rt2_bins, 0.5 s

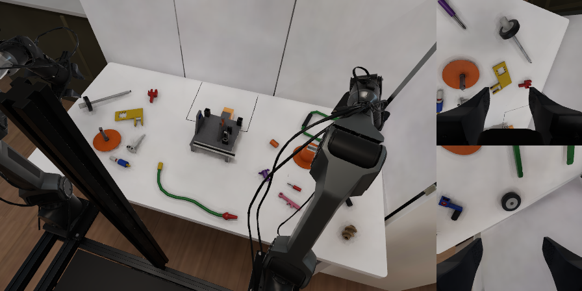R 407 -485 176, 11 -44 -89, 88 -37 29, 84. L 336 429 202, 44 -3 -90, 89 15 43, 55. Camera -159 -195 799, 55 16 -82, 29 -96 0

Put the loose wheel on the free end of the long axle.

0 146 114 76 123 163 157 53 142 155 98 107 139 167 134
